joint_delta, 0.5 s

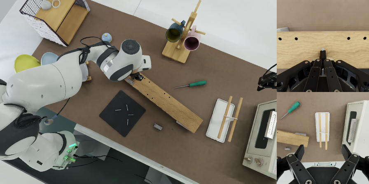R joints -1 6 6 -79 -2 82 6, 565 -369 381, -5 -5 -100, 0 -100 5, 88. L joints -15 9 -15 -123 3 132 -13, 511 173 72, 0 0 -100, -26 -97 0, 3. Camera 228 16 979, 23 10 -97, 41 -91 0

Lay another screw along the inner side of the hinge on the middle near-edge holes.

L501493499497498496501519
